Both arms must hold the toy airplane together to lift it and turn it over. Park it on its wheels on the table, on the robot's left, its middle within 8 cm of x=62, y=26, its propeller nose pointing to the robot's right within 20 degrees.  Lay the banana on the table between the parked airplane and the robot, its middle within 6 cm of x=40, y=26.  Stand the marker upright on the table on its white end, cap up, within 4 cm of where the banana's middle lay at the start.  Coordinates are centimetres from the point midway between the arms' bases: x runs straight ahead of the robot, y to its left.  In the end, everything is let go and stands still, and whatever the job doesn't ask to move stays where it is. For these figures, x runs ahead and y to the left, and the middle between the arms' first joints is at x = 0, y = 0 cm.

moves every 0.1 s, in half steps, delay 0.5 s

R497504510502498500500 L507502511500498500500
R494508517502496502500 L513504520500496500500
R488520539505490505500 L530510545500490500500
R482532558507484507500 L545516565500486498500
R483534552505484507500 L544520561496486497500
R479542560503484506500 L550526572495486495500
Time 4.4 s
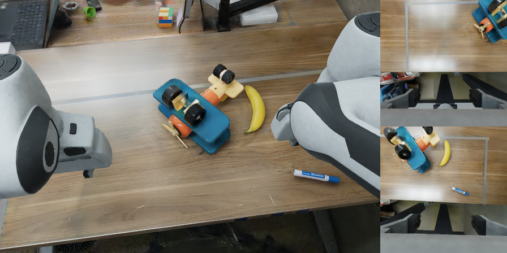C555 R568643341501600502599499517078e587559226 L444645320500600499599500514079e462558208

R476542567503482508500 L553528580495484495500
R473542575505480509500 L556528589495482495500
R470544581507480511500 L562530593495480495500
R470548583507480511500 L563532596495480493500
R470548583507480511500 L563532596495480493500
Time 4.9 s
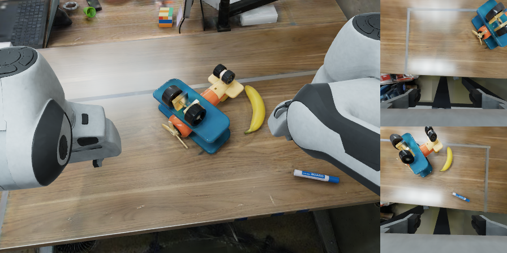C555 R566644347499600508597499523078e587557231 L449645326499600502598501519079e462557212

R472548583507480511500 L563532596495480493500
R472548583507480509500 L563532596497480494500
R472548583507480509500 L563532596497480494500
R472548583507480509500 L564532594497480494500
R472548583507478509500 L564532594497478495500
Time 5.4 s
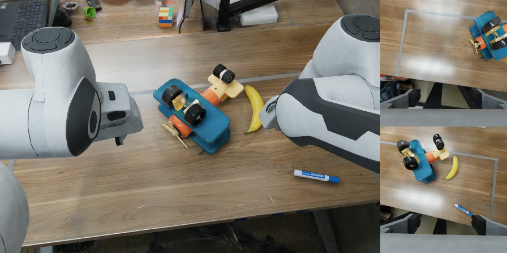C555 R562650358494599513594502534078e586553244 L458648340500600502596500529079e461553227

R474548583509480507500 L564532594497480495500
R474550583509480507500 L561532595497480495500
R474550583509480507500 L561532595496480497500
R474550583509480507500 L557532595496480497500
R476550585511480508500 L557534597498482500500
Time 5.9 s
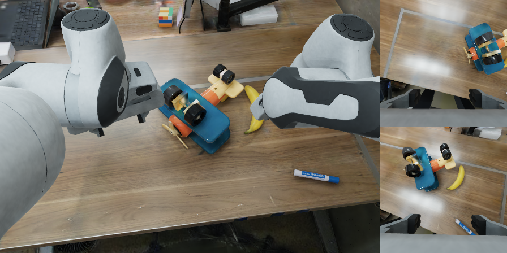C555 R558657371486597518589505545078e583552261 L468651355501600503592498540079e461552244

R476550585511480506500 L555534597498482502500
R476550585511480506500 L555534597498482502500
R474550585511482506500 L557534597498482502500
R472550585511482506500 L557534597498482502500
R474548581511482506500 L554532590498484502500
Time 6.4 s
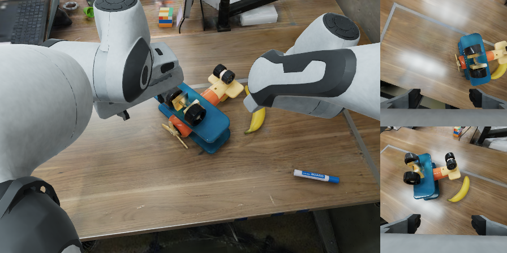C555 R553663384478595521582506557078e578554276 L479654370504600503586495551079e461554260

R483540564507486505500 L539528570498488502500
R488536557507488505500 L532526559495488503500
R489532549507490505500 L525522552495490503500
R490528545507492505500 L524518548495490503500
R488526539505492505500 L520518543497492504500
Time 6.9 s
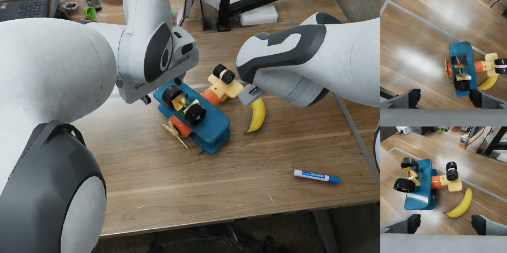C555 R549670397471593524574506567078e573558289 L489657385505600504580493560079e461560275

R491524535505494505500 L517518537497492506500
R492522529503494505500 L512518530495494505500
R494520527504496503500 L511518526495494505500
R494518525504496503500 L509518525497496506500
R493518523503496505500 L509518525497496506500
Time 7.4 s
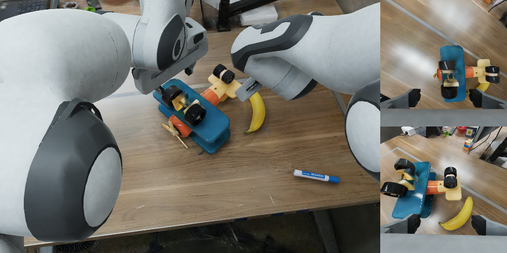C555 R547674405467591525569505572078e570562298 L495659395506600505575492565079e463565284

R493520523503496505500 L511518526497494506500
R495518520503496505500 L507516521497496506500
R496516516 L504516517497496506500
R498514514 L500514512497498506500
R499512510 L499514510497498506500
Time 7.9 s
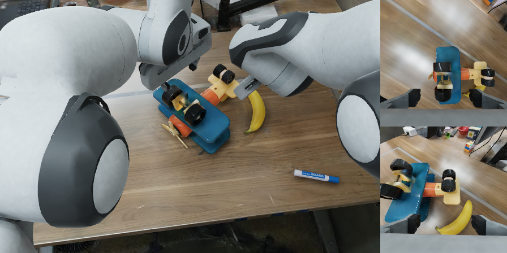C555 R546676409466590526567504574078e570565301 L498660398506600505574492567079e463568288

R499512510 L499512508497498506500
R497512510 L499514508497498506500
R499512508 L499512506497498506500
R499510506 L501510506
R499506504 L501504504
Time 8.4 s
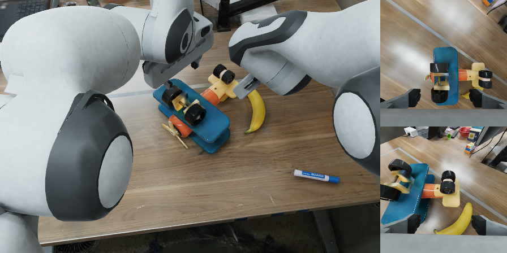C555 R545677410465590526566503575078e570566303 L499661400507600505573492568079e464569290

hold
hold
R500496500 L498496498
R500496498 L499498496
L499498496
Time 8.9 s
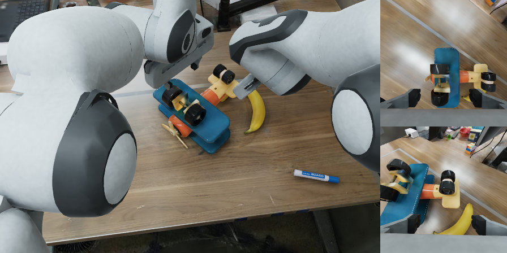C555 R545678411463589526565504576078e570567304 L499662401504600504572495569079e465570291

L499498496
L499498496
R501498496 L499498496
R501498496 L499498496
R501498496 L499498496
R502502502 L497508495
R505506511 L497516494
R503520521 L495538493
R502536531 L493560493
R492562541 L494582497
R483578546 L498594502
R484572540 L501580504
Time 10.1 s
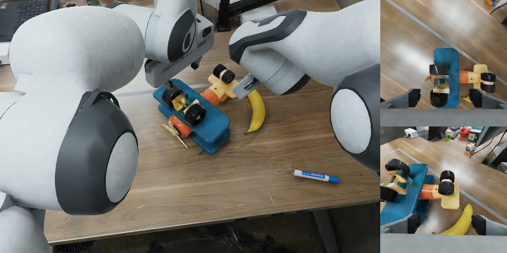C555 R545678412464589527565504576078e570567305 L499663402504600504572495569079e465571292

R481568538 L503568506
R483558534 L505552509
R484548530 L505542509
R486540526 L505536507
R491528521 L505528507
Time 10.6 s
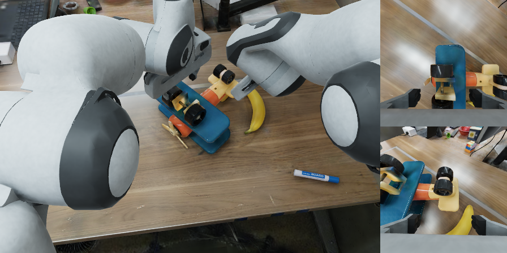C555 R544684415464589527565504576078e569571309 L497673400503600502572496569079e465572294

R493524519 L503526506
R493522519 L503524506
R493522519 L503524506
R493524519 L503524506
R494524517 L503524506
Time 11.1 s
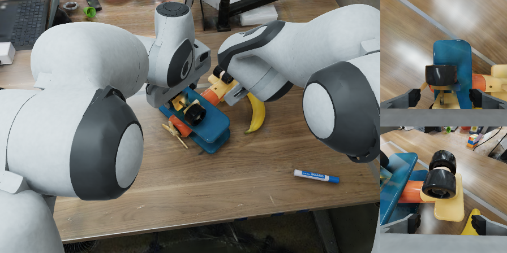C555 R541694418464590526565504575078e567577316 L498681400503600502572496569079e465576297

R494524517 L503524506
R494522515 L503524506
R496518516 L503520506
R498514514 L503516506
R500510514 L503514506504500499495
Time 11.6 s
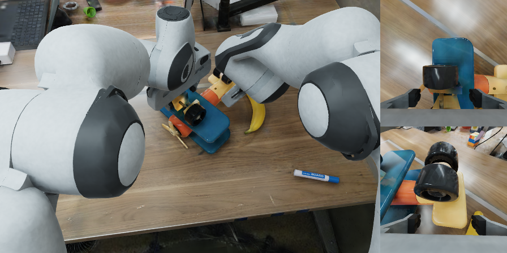C555 R539697419464589526565504575078e566579318 L498683400503600502572496569079e465577298

R500508512 L503512506504500499495
R500506512 L501510504
R501508510 L500508502
R501508510 L500504502
R499506506
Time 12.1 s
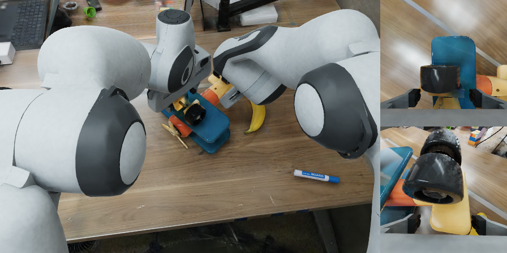C555 R539699420464590526566504575078e566581320 L498685400503600502572496569076e465578299

R499504504
R498500502500500500494
R498498500500500500494
hold
hold
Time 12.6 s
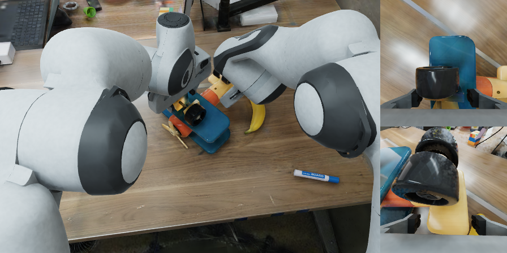C555 R539699421464589527565504576078e566582320 L498687401504600504572495569071e466578300

hold
hold
hold
R500498498500500500494 L500498500500500500494
R500498498500500500494 L500498500500500500494
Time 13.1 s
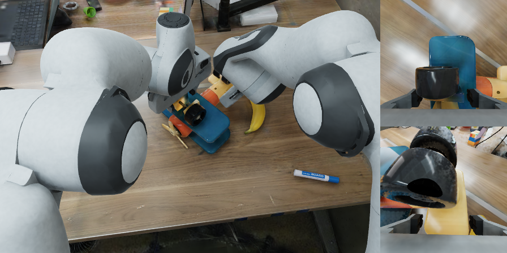C555 R539700422464589527565504576071e566583321 L498687401504600504572495569071e466578300

R500498498500500500489 L500498500500500500489
R500498498500500500489 L500498500500500500489
R500498498500500500489 L500498500500500500489
R500498498498500500489 L496494497500500500489
R500498498498500500494 L496494497500500500494
R500498498498500500494 L496494497500500500494
R500498498498500500494 L496494497500500500494
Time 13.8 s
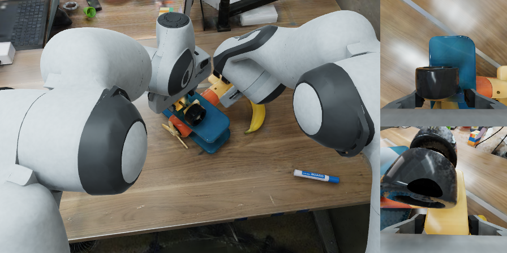C555 R539700422464589527565504576058e566583321 L498687401504600504572495569057e466578300

R500498498498500500504 L496494497500500500504
L496494497
L496494497
L496494497
L496494497
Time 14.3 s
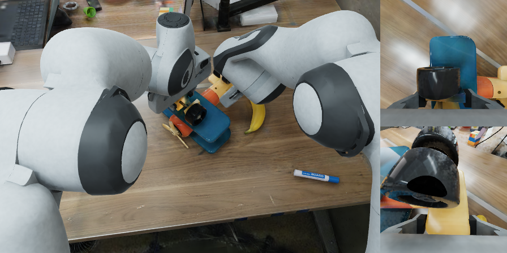C555 R539700422464589527565504576055e566583321 L498687401504600504572495569052e466578300

L496494497
L496494497
L496494497
L496494497
L498494498
L500496498
R504500499
R504502499
R506502499
R506502499
R504484499500500500500 L500482498
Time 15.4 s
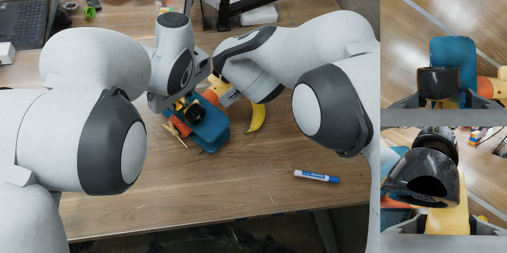C555 R538700421463589526565504576055e565583321 L498686401503600504572495569052e466578299

R502466498500498500500 L499464496498498500500
R485456490500490500500 L489454476498488500500
R472452482502482500500 L482450455498480500500
R452458469502472498500 L471458431498470498500
R437468461502464498500 L464468414498464498500
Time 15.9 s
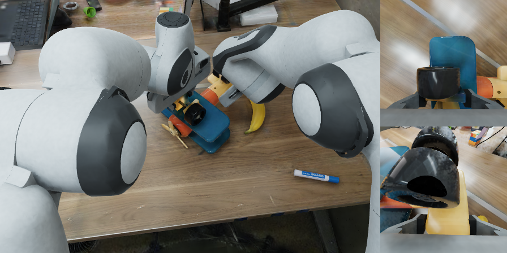C555 R538699421463589526565505576055e565582320 L498686401503600504572495569052e465577299

R448480466502470498500 L470480429499470496500
R444486468504468499500 L468488425501466496500
R440488467506464499500 L471492421501462496500
R430494464506458501500 L468496413501456496500
R421496461506456501500 L464498408501454496500
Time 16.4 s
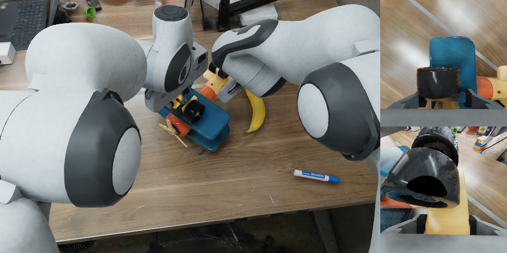C555 R534693420461589522558506581055e566579318 L495679396502600504566496575052e465572293

R417498458506454501500 L464500408503452496500
R413500459508454501500 L464504410503452496500
R413506459508452501500 L468508415503452496500
R413510459508452503500 L469514417503450496500
R435510475506464503500 L478512442503462496500
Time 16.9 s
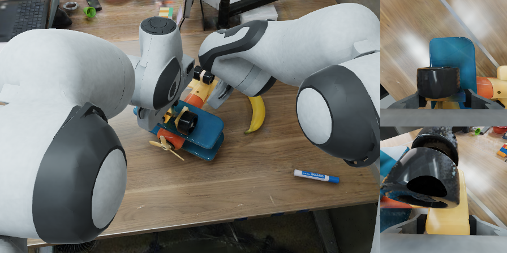C555 R522691413458590512541507591055e564577315 L489677382500600504550497587052e463564282

R435516475506464503500 L479518449503462494500
R429522476506462503500 L477522448503460494500
R442520484505468505500 L481518463501466496500
R447524489503472505500 L482522469501470496500
R452528493505476505500 L485526478501474496500
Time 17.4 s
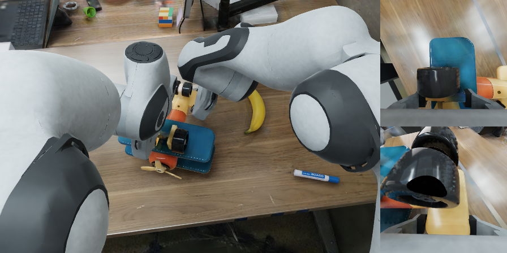C555 R507691403456590501516506598055e561577314 L483678365499600504526496596052e462558270

R465532501505480505500 L489532490503478496500
R475538507505486505500 L492538497503484496500
R484532512505490505500 L495530505503488496500
R490524517505492505500 L498522512503490496500
R493518521505494505500 L500516516502492498500
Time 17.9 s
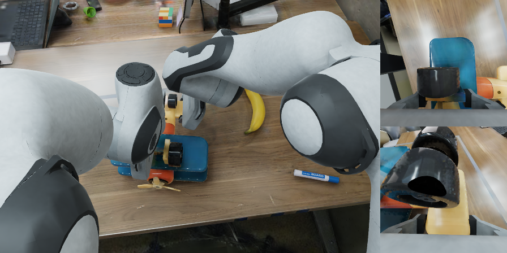C555 R497695397457590494500506600055e558579315 L479681355499600504511496599052e462556265

R493514521507494505500 L499514518500492498500
R493514521507494505523 L499512518500492498527
R493514521507494505523 L499512518500492498527
R493514519505494505516 L502512516500494498519
R488510512503496505500 L509514511
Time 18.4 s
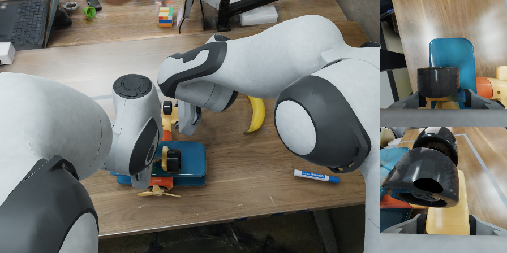C555 R494698395457590492495507600055e557581316 L478684352499600505506495600052e462556265

R483506504 L513514508
R484500500 L513512508
R490496499 L509508505
R496496497 L504504503
R506488499 L500486500
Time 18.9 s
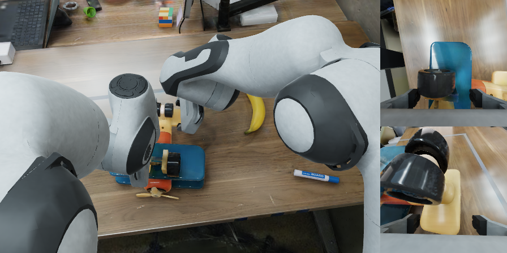C555 R496699397457590492493505600078e557582318 L477684354499600506502494600079e461556266

R512480500 L499470496
R522468503501502508500 L494446503501502496500
R530456504502500516500 L487426506499504492500
R538450505500498526500 L471416520498508484500
R542450504499498534500 L457412536497510475500
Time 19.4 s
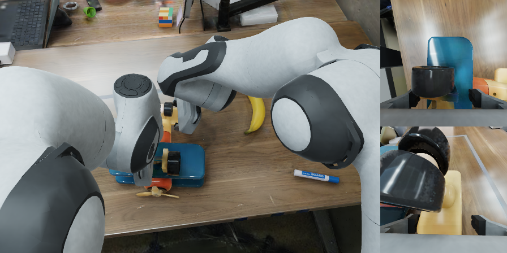C555 R493700398456589492492504600077e557583319 L478686355500600505502495600077e462557269

R537460493498496528500 L454428528499510480500
R534468487498496528500 L448450537497510475500
R527472482496494530500 L449466545498510471500
R519476478496494530500 L453476550496512469500
R521478483498494532500 L449488563497512465500
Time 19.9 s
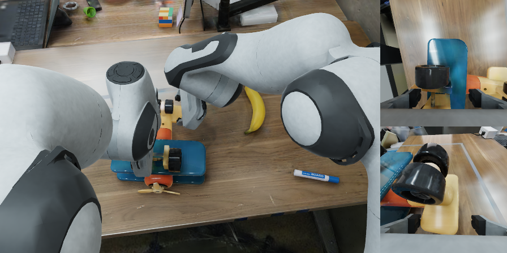C555 R496697401448585494492501600077e561583320 L478680359506600505501495600077e461557267

R524480487497494536500 L447498573495514461500
R520486487498494532500 L457502565497512465500
R518494484497494536500 L460512569495514461500
R512500484496494542500 L465518574496514455500
R503508476497492548500 L471524577497516449500
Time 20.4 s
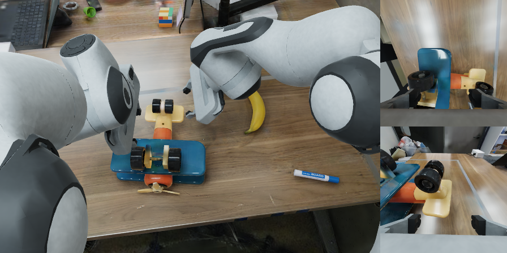C555 R502692404433574494489498599077e571582322 L470672368525597504503495600077e458557269

R500516472497492550500 L470532581497516447500
R496522469499492552500 L473536579498516445500
R492526469498494554500 L477536580500516443500
R490524472497494550500 L479534578500516441500
R487522476498494546500 L481530578500516441500
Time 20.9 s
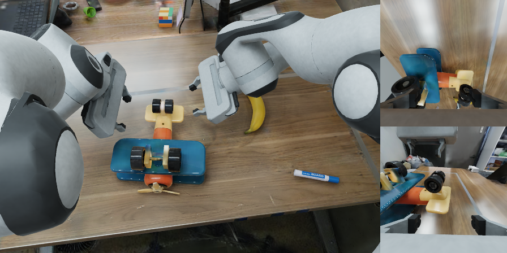C555 R506690404418557493487495599077e579584324 L463674380548588500507496600077e453564282

R488514484497496536500 L487530565502514442500
R488508488498498528500 L492530553502514442500
R489502490497498520500 L504528531502514444500
R489496490498498512500 L510522514503512448500
R491494491497498508500 L511512506504510456500
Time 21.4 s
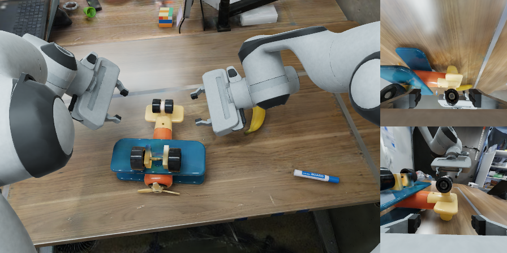C555 R507694399406531489485489598077e589592329 L458682393574567494512496599077e443580299

R493492491497498508500 L510500501505508462500
R493494489495498505500 L506490499506506469500
R495496489495498505500 L502482498506506475500
R497498490 L500480498505506477500
R499502492 L498478500505504480500
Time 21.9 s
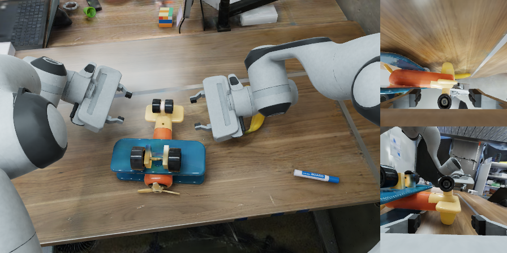C555 R506696398403519488485487598077e593599332 L459693398591540487517494598077e432601310

R501504494 L496480499505504478500
R501504494 L496482497505504478500
R503502496 L494480499506504483500
L492478501506502487500
L490472503508502489500
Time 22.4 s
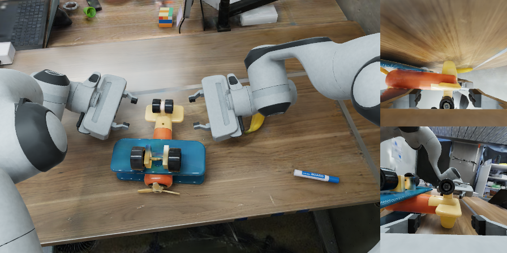C555 R505695398402516487485487598077e593599332 L463697397595526484518492598077e429610313

L490468503507502491500
L490466503507502493500
L488468502505502493500
L490472501505502495500
L492482499
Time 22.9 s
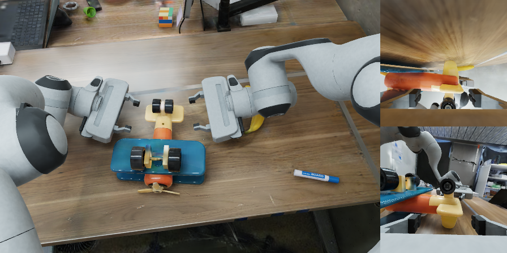C555 R505696397402516487485488598077e593600332 L464699397597519483519491598077e428614314

L496492497
L501498496
L503500496
L503500496
L503502496
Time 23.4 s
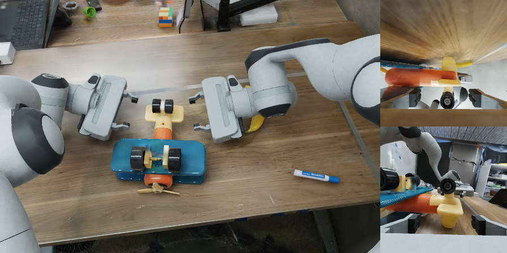C555 R505696397402516487485488598077e593600332 L463696397597516483519488598077e427615313

L501502496
L501502496
L501502496
L501502496
hold
